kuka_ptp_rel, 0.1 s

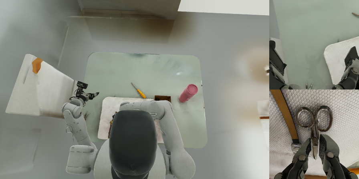R joints -168 107 126 -77 0 -17 37, 317 55 12, 0 0 -100, 94 35 0, 16. L joints 82 -86 -117 -118 60 -34 -70, 461 340 220, 80 -23 -56, -27 -96 2, 121. Camera 65 -16 1336, 35 2 -94, 6 -100 0

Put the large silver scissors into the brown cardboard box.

R: GRIP(0.0)
